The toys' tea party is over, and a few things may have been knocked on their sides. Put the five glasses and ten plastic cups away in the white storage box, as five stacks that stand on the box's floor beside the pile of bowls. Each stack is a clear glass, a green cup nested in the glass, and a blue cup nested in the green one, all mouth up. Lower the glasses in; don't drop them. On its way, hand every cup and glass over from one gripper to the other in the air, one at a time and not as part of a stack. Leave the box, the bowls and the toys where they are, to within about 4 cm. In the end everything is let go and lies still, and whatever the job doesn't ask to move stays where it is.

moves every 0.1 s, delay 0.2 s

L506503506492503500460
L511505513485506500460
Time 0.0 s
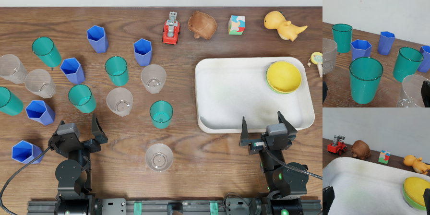C571 R573678303490508599598481511092 L446683302484516598597484518092

L516501518481508500466
L519488522484510500485
L521486524484510500492
L521489524483511500500
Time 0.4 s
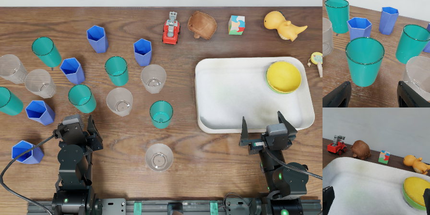C571 R573678303490508599598481511092 L448690305488537592598488518043

L522491524483511499500
L522490525484511499500
L522490526484512499500
L522490527483512499500
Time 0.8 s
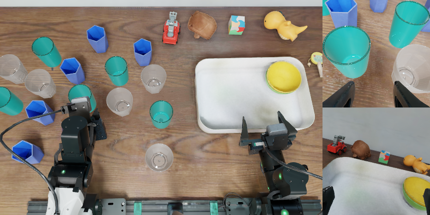C571 R573678303490508599598481511092 L453692311495561579599492513039

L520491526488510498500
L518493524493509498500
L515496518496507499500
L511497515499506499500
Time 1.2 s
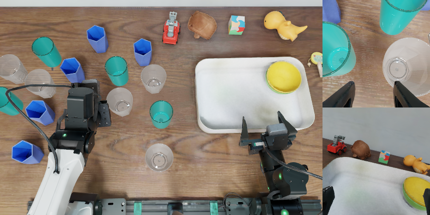C571 R573678303490508599598481511092 L457694317501578562600493506039

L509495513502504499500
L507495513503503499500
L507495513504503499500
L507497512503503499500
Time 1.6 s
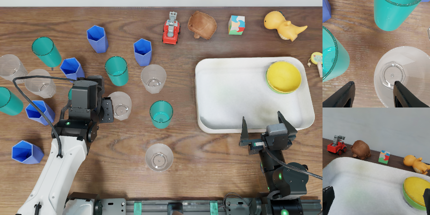C571 R573678303490508599598481511092 L459697319504582558600493503039

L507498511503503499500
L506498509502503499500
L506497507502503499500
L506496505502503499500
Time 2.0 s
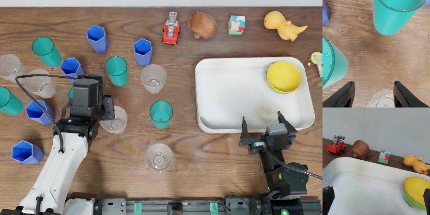C571 R573678303490508599598481511092 L459698321504581559600493503039

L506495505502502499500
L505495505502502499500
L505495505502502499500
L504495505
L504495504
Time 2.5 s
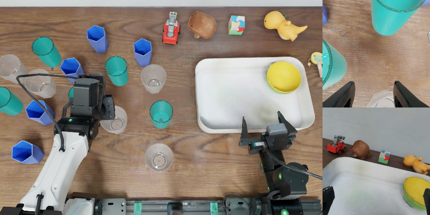C571 R573678303490508599598481511092 L460699322504581559600493503039

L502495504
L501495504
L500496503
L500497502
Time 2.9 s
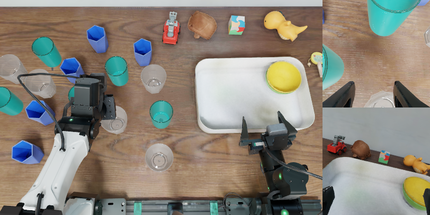C571 R573678303490508599598481511092 L461698322506580559600492501039

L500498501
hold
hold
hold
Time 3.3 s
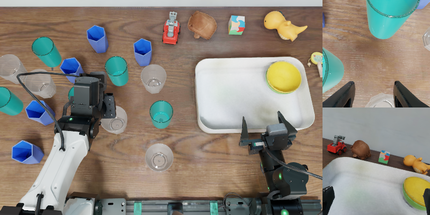C571 R573678303490508599598481511092 L461697323506580560600492501039

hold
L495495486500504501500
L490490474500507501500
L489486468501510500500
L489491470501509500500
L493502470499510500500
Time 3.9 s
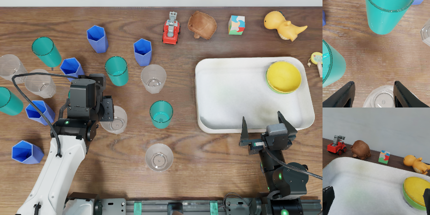C571 R573678303490508599598481511092 L460694319508580560600492497039

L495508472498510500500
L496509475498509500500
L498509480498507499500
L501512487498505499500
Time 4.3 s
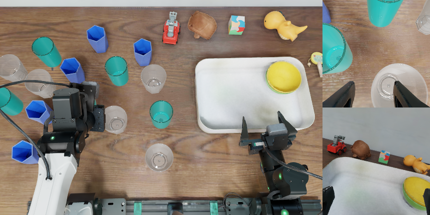C571 R573678303490508599598481511092 L457691312513579560599493489039

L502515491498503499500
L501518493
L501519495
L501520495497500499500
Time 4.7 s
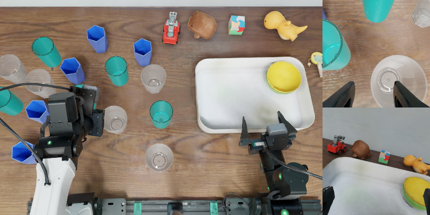C571 R573678303490508599598481511092 L457692310516579560598493483039

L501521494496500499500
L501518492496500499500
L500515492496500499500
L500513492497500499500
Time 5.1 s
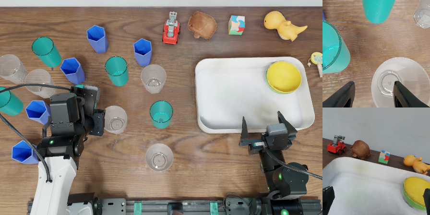C571 R573678303490508599598481511092 L457694311516578560598493483039

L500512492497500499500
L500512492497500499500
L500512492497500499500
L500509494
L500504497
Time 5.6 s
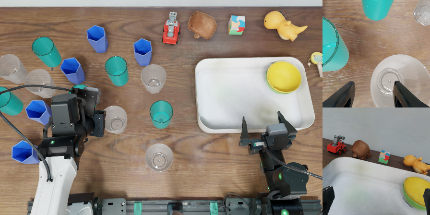C571 R573678303490508599598481511092 L457696310517579559598492483039

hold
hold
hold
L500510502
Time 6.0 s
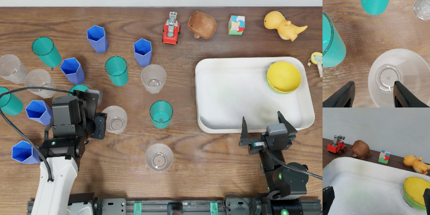C571 R573678303490508599598481511092 L457697309518580558598491482039

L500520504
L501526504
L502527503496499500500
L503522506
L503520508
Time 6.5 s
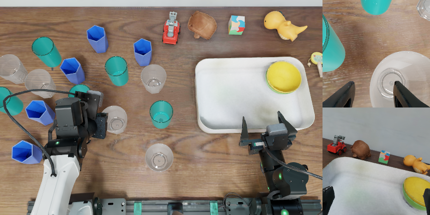C571 R573678303490508599598481511092 L457703311518578559598492482039

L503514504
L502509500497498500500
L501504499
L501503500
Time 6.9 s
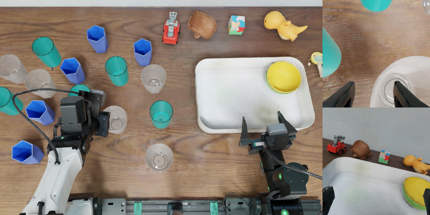C571 R573678303490508599598481511092 L458708314518579559598492482039

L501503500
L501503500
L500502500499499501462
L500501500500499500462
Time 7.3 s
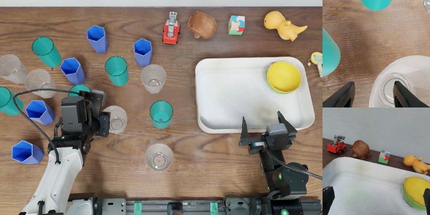C571 R573678303490508599598481511092 L458708314518579558598491482039

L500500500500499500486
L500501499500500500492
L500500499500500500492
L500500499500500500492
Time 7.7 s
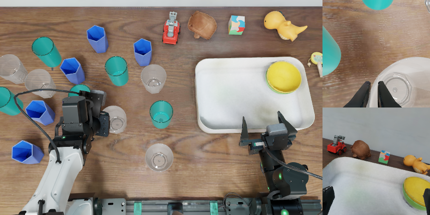C571 R573678303490508599598481511092 L458708314517580558598492483009

L500488500
L499475500
L499452502
L499430511506500500492
L500409519511501500492
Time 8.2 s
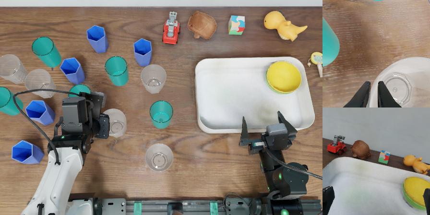C571 R573678303490508599598481511092 L458708310516584552598490485009

L500427520512501500492
L500429515511501500492
L500451508507501500492
L500461510508501500492
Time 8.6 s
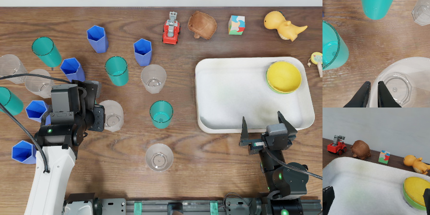C571 R573678303490508599598481511092 L458690312516583553598491485009

L500472510508501500492
L501478506507501500492
L501477507507501500492
L501478507507501500492
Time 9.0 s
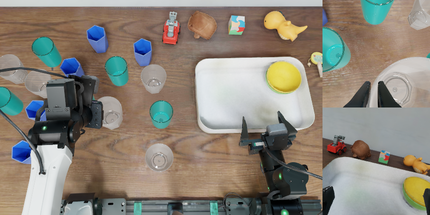C571 R573678303490508599598481511092 L458684312516583553598491485009

L501480506506501500492
L501487503504501499492
L501494501
hold
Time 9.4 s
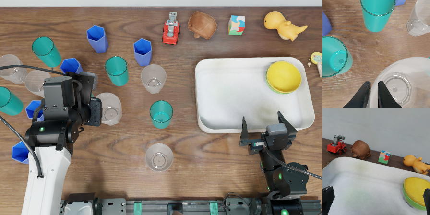C571 R573678303490508599598481511092 L458680314516580557598492484009

hold
hold
hold
hold
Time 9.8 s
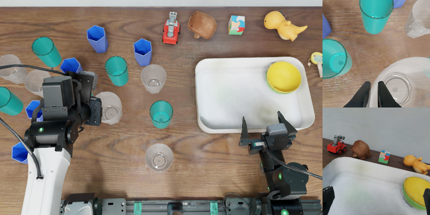C571 R573678303490508599598481511092 L458679314516580558598492484009

hold
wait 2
R489496501498493497500 L511497503500507502492
R477492502496485494500 L523494506501513504492
R468486503496479491500 L532492509501519506492
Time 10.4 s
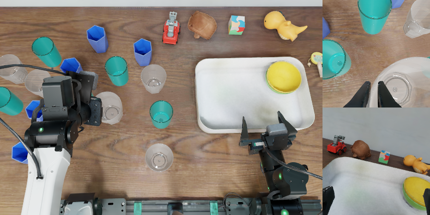C571 R573678303490509599597481512092 L458679314517580558598491483009

R463477502499475491500 L535497510500521507492
R461476501499474490500 L534499510499521508492
R459477501499473490500 L534499509499521508492
R459477500499472490500 L534498510499521508492
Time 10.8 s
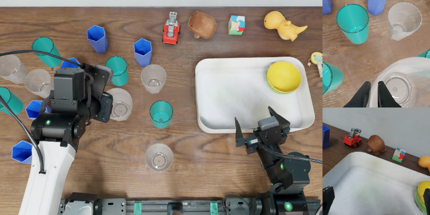C571 R566677305475519595592476529092 L468674317525579556593497464009

R459480499499472490500 L534498510500521508492
R459481499499472490460 L534499510500521508492
R459480498499472491460 L535499509500521508492
R461480499499472491460 L535499509500522508492
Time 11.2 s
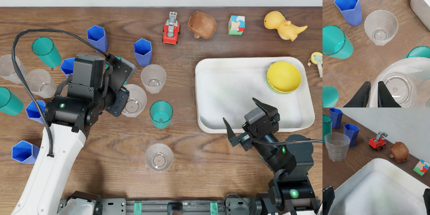C571 R555673306454528584579470553082 L480671320531580551583503444009

R461479498500473491478 L535499509500522508492
R461478498500472491489 L536500509500522508492
R462478498500473491500 L537500509500522508492
R463477499501473492500 L537500509500523507492
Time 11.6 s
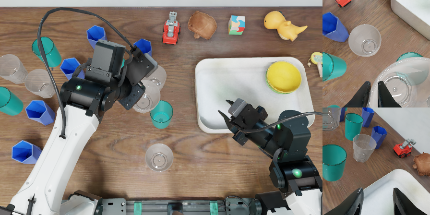C571 R544670307437540567559469574032 L491668323536582544568509427009

R463477499502473493500 L536500509500523507492
R473482498503480496500 L525503506500516505492
R475483498503481497500 L524505505500515505492
R477484497501482496500 L523505504499514506492
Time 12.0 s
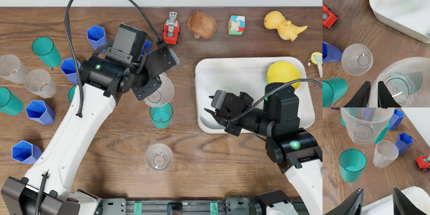C571 R533666308427550547536470588031 L502664326540584536549514414009

R476484499501482496500 L525505506499515505492
R482486499503486499500 L518508504499511504492
R484488498503488500500 L515509503499509504492
R485489497502489499500 L514509501498508504492
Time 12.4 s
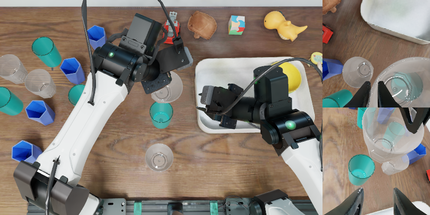C571 R528663308424555534520471593031 L508662328541585532537517408009

R484489497501489499500 L515509502498508503492
R486489498501490500500 L514510502498508503492
R487490498501491500500 L513510502498507503492
R487490498501491500500 L513510501498507503492
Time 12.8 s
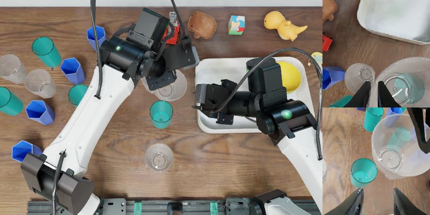C571 R524662308423558527511471595031 L511661329542586530529518406009

R486490497500491500500 L513510501498507504492
R489491497501492501500 L511511500497506503492
R491493497501494502500 L508512500497504503492
R493494497501495502500 L506513500497502502492
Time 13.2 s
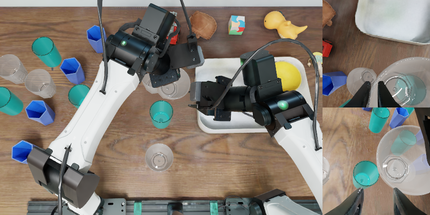C571 R522661308423560522505471596031 L514660329542586528523519405009

R494494497500496502500 L505513500497502502492
R494494497500497502500 L505513500497502502492
R494494497500497502500 L505513500497501502492
R495495497500497502500 L504512499497501501492
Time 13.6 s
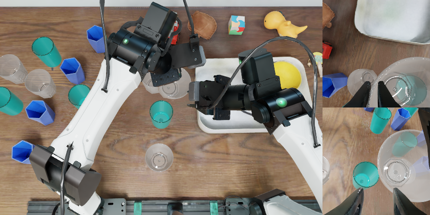C571 R521661309423560520503471596031 L514660329542587527522519404009

R497497498 L502507499
R499499499 L500504499
L500504499
L500504499
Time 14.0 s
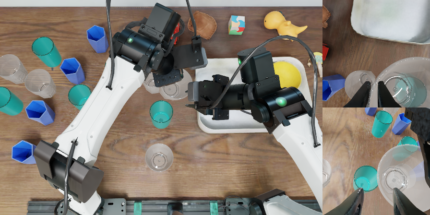C571 R520659308421559519501471596031 L516663330541588525520518404009

L500504499
L500504499
L500504499
L500503499
L500502500
